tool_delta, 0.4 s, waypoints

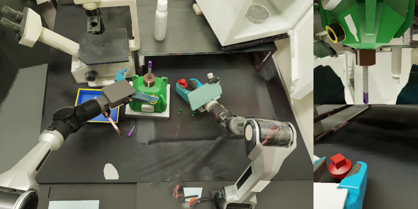R 168 800 516, -41 33 85, 90 0 44, 56. L -18 655 422, 72 29 63, -66 -1 75, 50. Camera 846, 4 89 46, 100 -5 0

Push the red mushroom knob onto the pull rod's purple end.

R495496507501500499501 L500500500500500500499
